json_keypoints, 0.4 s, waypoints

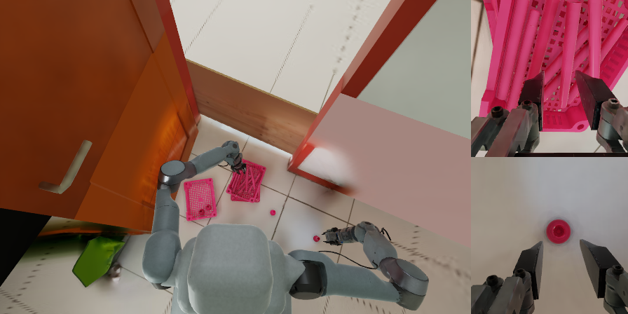R 134 -514 86, -6 33 -94, 98 18 0, 36. L 486 -28 125, -13 -25 -96, 3 -97 24, 29. Camera 72 -5 1491, 36 2 -93, 5 -100 0
{"right": {"points": [141.2, -553.8, 199.3, 106.4, -518.9, 86.3, 161.4, -508.9, 86.3]}, "left": {"points": [501.3, 1.1, 240.0, 486.7, -51.8, 130.6, 485.2, -4.8, 118.8]}}

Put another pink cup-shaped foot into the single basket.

{"right": {"points": [140.7, -554.8, 199.2, 105.6, -519.9, 86.3, 161.2, -509.8, 86.3]}, "left": {"points": [483.0, -23.1, 263.9, 483.2, -64.5, 147.0, 482.0, -2.6, 141.7]}}
